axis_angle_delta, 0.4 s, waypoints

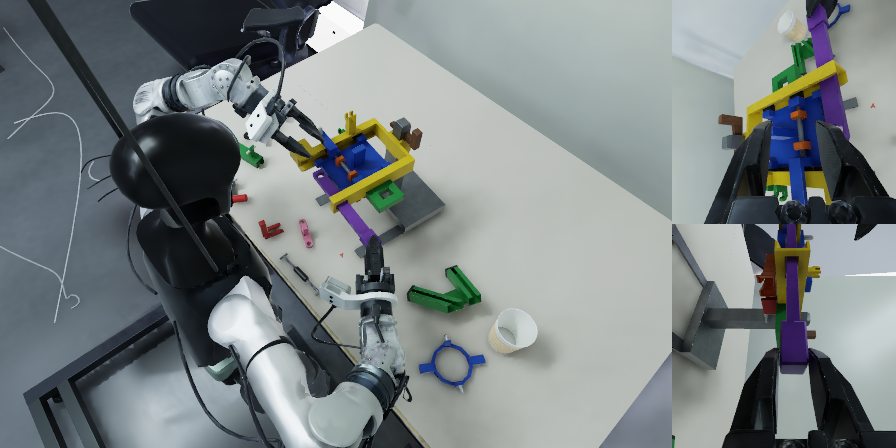R 235 -142 204, 64 77 1, 0 -1 100, 18. L 250 40 284, 35 -78 -52, -67 17 -72, 31. Camera -35 -357 824, 34 40 -85, 76 -65 0

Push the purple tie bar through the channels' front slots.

right position: 0.2 1.4 0.2; rotation: 0.18 -0.95 -0.24 0.2; gripper: 0.0
left position: 0.1 0.0 0.1; rotation: -0.23 -0.96 -0.14 0.3; gripper: 3.3
